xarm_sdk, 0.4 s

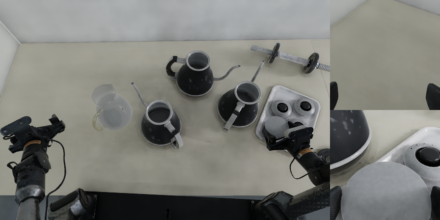R 293 -393 42, 82 26 -51, 30 -95 -1, 98. L 238 441 180, 71 42 -57, 51 -86 0, 98. Camera 4 -2 869, 40 4 -92, 3 -100 -3
right.set_servo_cartesian([292.6, -393.3, 42.2, -178.7, -59.6, 16.3])
right.set_gripper_position(839)
left.set_servo_cartesian([238.4, 441.4, 179.8, 179.6, -55.0, 30.9])
left.set_gripper_position(837)

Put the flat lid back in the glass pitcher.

right.set_servo_cartesian([294.2, -394.8, 42.9, -179.4, -59.7, 17.0])
right.set_gripper_position(630)
left.set_servo_cartesian([238.4, 441.4, 179.8, 179.5, -55.1, 31.0])
left.set_gripper_position(843)
